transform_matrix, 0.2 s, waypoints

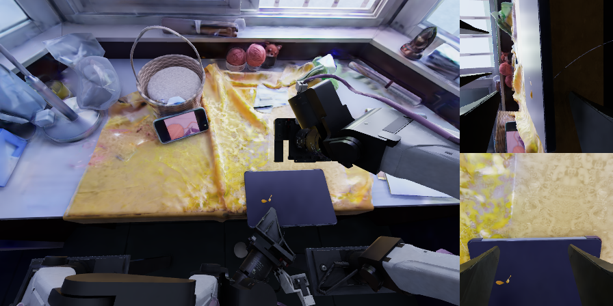R 272 -195 94, 53 1 -85, 0 -100 -1, 83. L 112 -132 17, 71 -67 -20, -22 6 -97, 82. Camera 49 -12 549, 45 -3 -89, -3 -100 2
right matrix: 0.851 0.001 0.526 0.272 -0.005 -1.000 0.010 -0.195 0.526 -0.012 -0.851 0.094; gripper: 0.083
left matrix: -0.667 -0.216 0.714 0.112 -0.738 0.059 -0.672 -0.132 0.103 -0.975 -0.199 0.017; gripper: 0.082

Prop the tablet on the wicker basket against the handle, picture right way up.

right matrix: 0.851 0.004 0.525 0.272 -0.001 -1.000 0.010 -0.193 0.525 -0.009 -0.851 0.069; gripper: 0.082
left matrix: -0.684 -0.209 0.699 0.113 -0.720 0.044 -0.692 -0.137 0.114 -0.977 -0.180 0.018
